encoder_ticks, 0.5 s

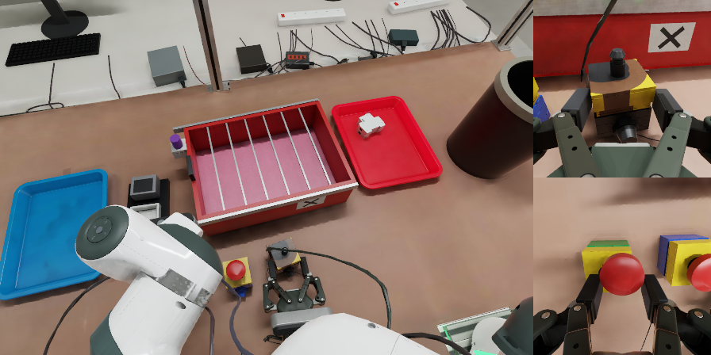R joints -82 -56 133 -74 39 110 52, 288 142 99, 0 -5 -100, -4 -100 5, 45. L joints -89 50 5 -102 89 111 -151, 292 -89 47, 96 -9 -25, -10 -100 0, 66. Camera 143 -7 790, 47 -10 -88, -22 -98 -1
1109,1406,3560,1208,2490,3302,2635,45,1030,2617,2108,890,3058,3311,327,66

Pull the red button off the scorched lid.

1093,1423,3584,1217,2485,3324,2636,5,1030,2614,2108,888,3056,3310,328,26
